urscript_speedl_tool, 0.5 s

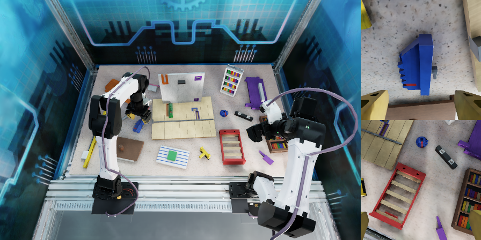R 300 691 350, -24 82 52, 91 0 42, 93. L -231 885 492, -9 96 -26, 93 -2 -37, 61. Camera 942, -2 88 48, 100 2 0

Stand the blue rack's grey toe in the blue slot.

speedl(in_tool([0.000, 0.000, 0.000, 0.00, 0.00, 0.00]), a=5) # right
rq_move(0) # right
speedl(in_tool([-0.003, -0.001, 0.040, -0.01, -0.02, -0.01]), a=5) # left
rq_move(85) # left
